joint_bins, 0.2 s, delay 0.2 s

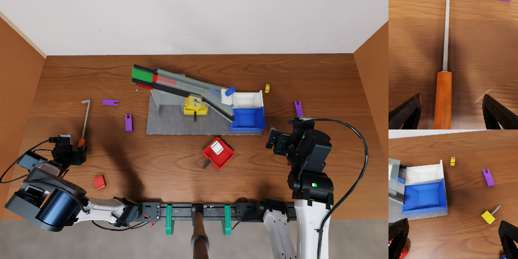R joints -10 46 46 -41 0 0, 259 -295 237, 75 -13 -65, -18 -98 0, 96. L joints 62 102 47 -10 40 54, 258 511 51, 72 0 -70, -1 -100 0, 64. Camera 49 9 891, 32 1 -95, 0 -100 -1

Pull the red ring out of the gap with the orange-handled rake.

128 128 128 128 128 128 255 128 128 128 129 129 128 173
